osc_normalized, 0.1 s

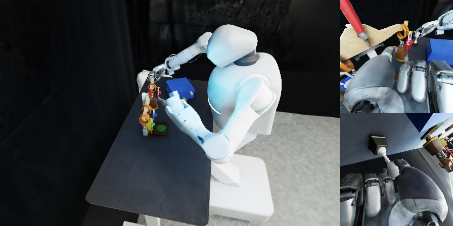R 571 -397 98, 31 56 -77, -87 48 0, 35, tips -56 -71 199, -51 -113 199, -27 -76 98, -7 -80 92, 11 -87 83. L 446 -18 211, 60 -80 5, -50 -42 -76, 39, tips -50 73 198, -49 121 198, -22 76 100, -3 78 94, 16 85 83. Camera 309 932 973, 7 -74 -67, -100 -10 0

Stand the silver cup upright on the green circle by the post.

[0.001, -0.003, -0.004, 0.000, 0.000, 0.000, 0.30, 0.000, 0.000, 0.000, 0.000, 0.000, 0.000, 0.000, 0.000, 0.000, 0.000, 0.000, 0.000, 0.000, 0.000, 0.000, 0.000, 0.000, 0.000, 0.000, 0.000, 0.000, 0.16, 0.000, 0.000, 0.000, 0.000, 0.000, 0.000, 0.000, 0.000, 0.000, 0.000, 0.000, 0.000, 0.000, 0.000, 0.000]
